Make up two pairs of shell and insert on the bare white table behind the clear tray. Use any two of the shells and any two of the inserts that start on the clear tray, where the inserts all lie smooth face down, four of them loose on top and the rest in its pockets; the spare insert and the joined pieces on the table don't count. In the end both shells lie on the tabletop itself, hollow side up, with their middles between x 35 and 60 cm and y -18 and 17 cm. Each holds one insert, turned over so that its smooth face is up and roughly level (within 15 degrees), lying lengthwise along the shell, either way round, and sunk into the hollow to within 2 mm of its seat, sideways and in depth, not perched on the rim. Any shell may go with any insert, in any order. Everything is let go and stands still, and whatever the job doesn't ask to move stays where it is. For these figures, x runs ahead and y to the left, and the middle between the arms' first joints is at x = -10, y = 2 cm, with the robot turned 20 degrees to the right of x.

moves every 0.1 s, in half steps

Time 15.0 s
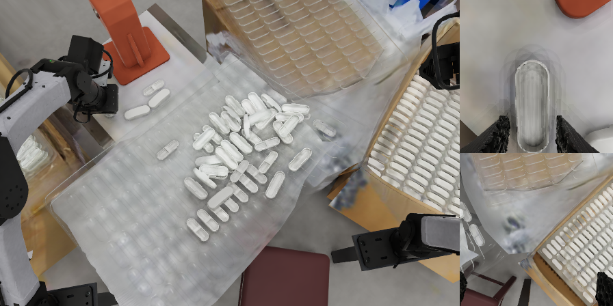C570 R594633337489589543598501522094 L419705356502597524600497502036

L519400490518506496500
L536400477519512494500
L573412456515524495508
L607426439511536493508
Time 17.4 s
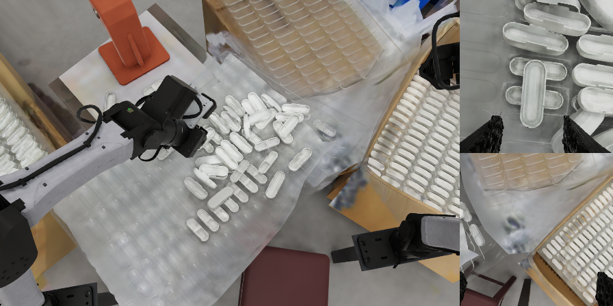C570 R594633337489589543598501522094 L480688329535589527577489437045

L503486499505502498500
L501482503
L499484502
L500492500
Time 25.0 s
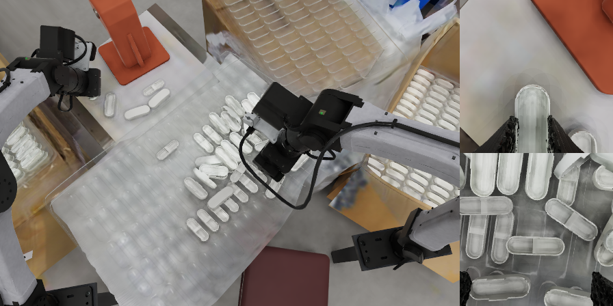C570 R522681312479597508560506580088 L409701370505590543600497494023

L483490517506496500500
L485496512
L492500504
hold
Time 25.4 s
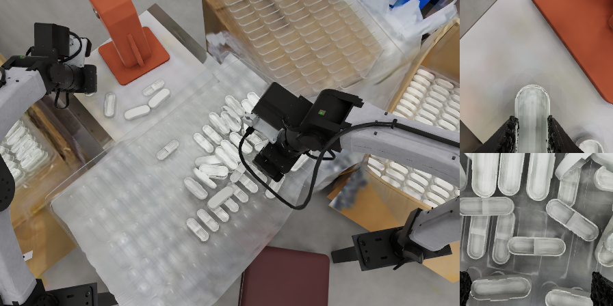C570 R522681312479597508560506580088 L407699372505589546600497495023

hold
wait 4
R497524503496500492495 L502514501497500501500
R494542506493502489495 L502524501496500501500
R495544507494502487495 L500526500
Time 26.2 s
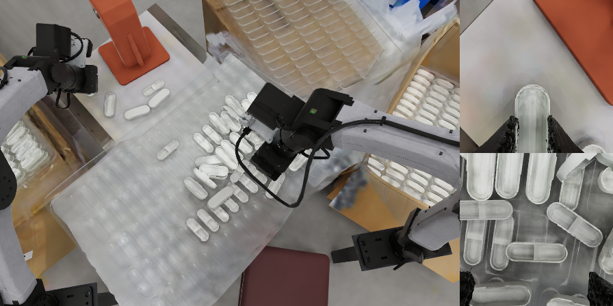C570 R521685312482598506560506580083 L407702373505589545600497495023

R499542504493502489500 L501524496494500500500
R495530507496502492500 L501516498
R495528507496502492500 L501512498
R498522506498502495500 L501510496
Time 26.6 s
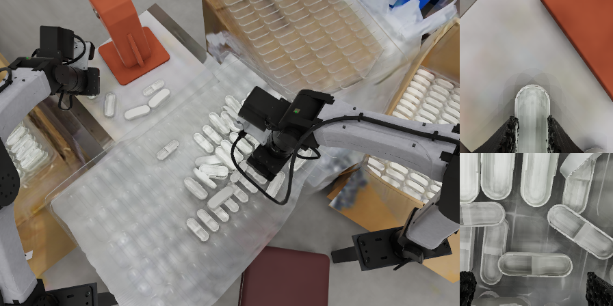C570 R521691313487599503561506579081 L407704373505590543600497495023

R501520504498500495500 L501510496
R501518503498500495500 L501512496
R501520503498500495500 L502512494496500501500
R502520501498500495500 L500512494
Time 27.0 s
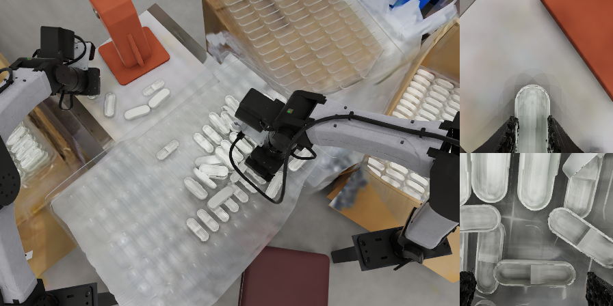C570 R521693313490599501561505579081 L407705373505590543600497495023

R504518501498500495500 L500510494
R502516501 L500506494
R502512501 L500504494
R502508501 L500504494
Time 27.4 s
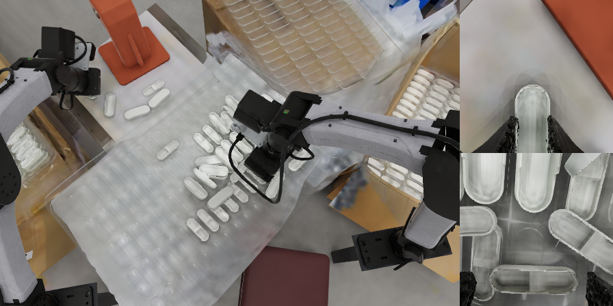C570 R521695313491600500561505579081 L407705373505590543600497495023

R503506499 L500506494
R504506499 L500506494
R504506499499500496495 L500504494496500501514
R504506499499500496495 L500504494497500501513
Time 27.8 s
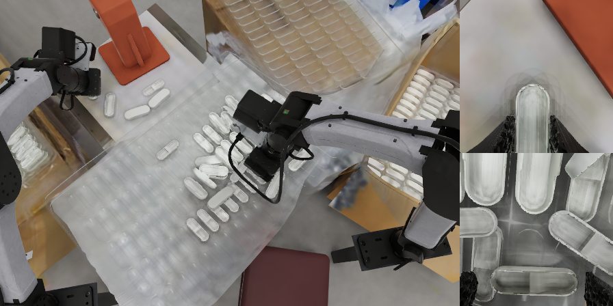C570 R520695313491600500561505579078 L407706373505590543600497495031

R504506499499500497492 L500502494497500501508
R504502499499500497492 L500502494
R504502499501500498492 L498502493
R504502501501500498492 L500502494
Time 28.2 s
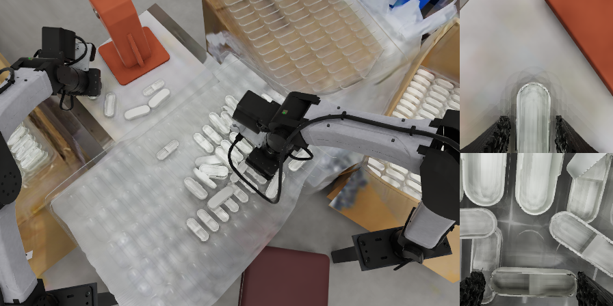C570 R520696313491600500561505579066 L407706373504591542600497495035

R502502501501500498492 L499502496
R503502499498500499492
R503502499498500499494
R503502499498500499495
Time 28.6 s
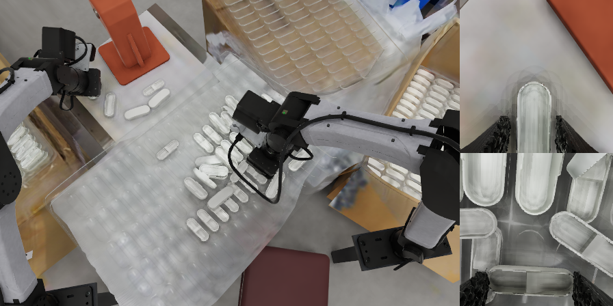C570 R520696313491600500561505579062 L407706373504591542600498496035

R503502499500500500495
R502502501500500500506
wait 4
R502480501502500505500 L499478497503500499500
R502458501507500511500 L501454498509500499500
R500438500511500517500 L502430501511500498500
R500418500515500523500 L503404503518500496500
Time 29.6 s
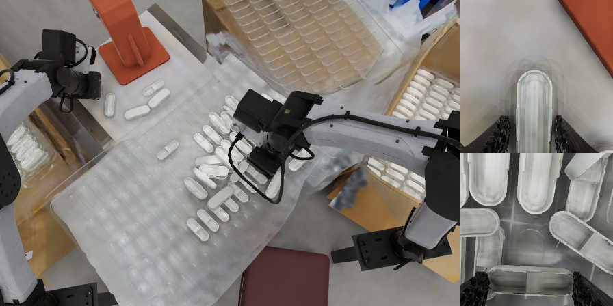C570 R520693313489599502561505579062 L407706371504591541600498496035

R492406504519502530500 L517380500516498485500
R485408505519502537500 L532376488510496472500
R476418508518504543500 L552382474502494458500
R464422512519504547500 L568390465496492447500
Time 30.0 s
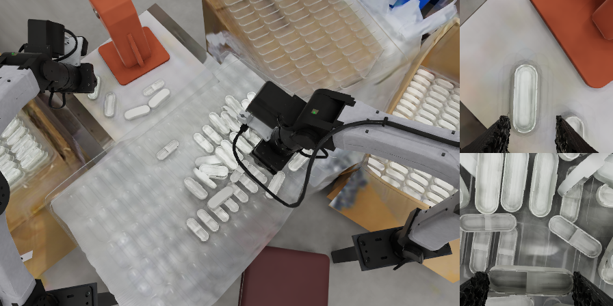C570 R518682314474596510560508580062 L409694368511590542599489498035

R452428514519506554500 L578392460494492440500
R443430517519506558500 L585392461494492436500
R455442513515504546500 L567408473499494451500
R449444518516504549500 L569416468497494450500
